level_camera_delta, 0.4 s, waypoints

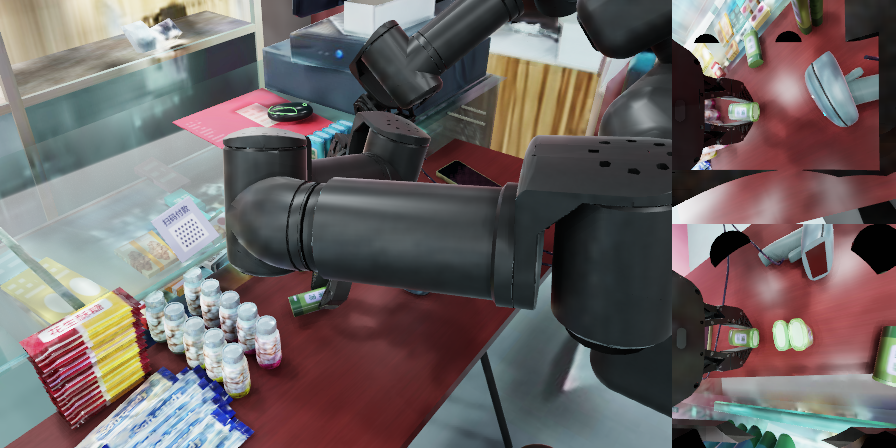R 129 656 1025, 25 95 19, -65 2 76, 39. L -21 652 742, -32 95 -7, 29 3 -96, 39. Camera 694, 0 57 82, 100 0 0

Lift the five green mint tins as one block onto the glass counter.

R486463494464497539489 L508461543528485457489
